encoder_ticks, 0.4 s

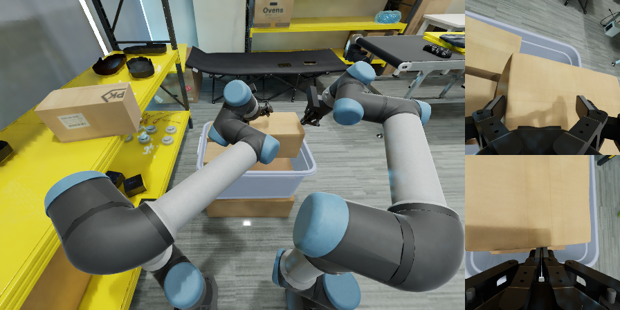R joints -201 -94 89 -99 -66 -111, 565 -214 743, 37 30 -88, 92 0 38, 1. L joints -221 -95 98 -135 -81 -49, 561 -9 759, 60 -31 -74, 5 -91 42, 85. Camera -120 77 1240, 69 3 -72, 2 -100 -2
-239,977,3056,916,1300,783,1,-465,971,3163,514,1124,1495,85

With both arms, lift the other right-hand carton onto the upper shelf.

-129,921,3023,990,1346,852,0,-387,819,3192,628,1074,1533,85
